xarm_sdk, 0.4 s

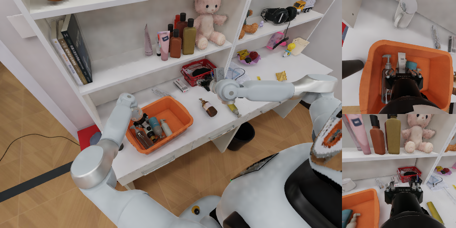R 611 -318 268, 81 -30 -50, -33 -94 4, 65. L 639 75 57, 15 -27 -95, 15 -94 29, 29. Camera 86 246 895, 51 -33 -79, -55 -84 0
right.set_servo_cartesian([610.9, -318.2, 268.0, 175.1, -59.9, -14.9])
right.set_gripper_position(540)
left.set_servo_cartesian([639.3, 74.9, 56.6, 162.8, -5.8, 10.6])
left.set_gripper_position(242)

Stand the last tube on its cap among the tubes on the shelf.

right.set_servo_cartesian([610.9, -318.1, 268.1, 175.0, -60.0, -14.9])
right.set_gripper_position(552)
left.set_servo_cartesian([639.8, 74.6, 73.9, 162.9, -5.7, 10.6])
left.set_gripper_position(0)
